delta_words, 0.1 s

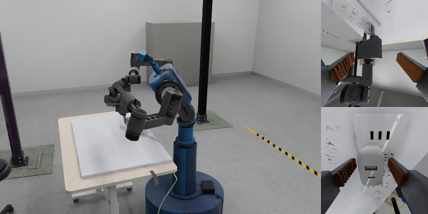R -222 778 1862, 0 100 -1, 74 0 67, 52. L -256 616 1713, 0 57 82, -100 1 0, 68. Base. Head 0 67. Camera 840, 0 34 94, 100 0 0

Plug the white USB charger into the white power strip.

R right 2 up 7 tipaway 0 close 1 L right 0 tipaway 0 E500500
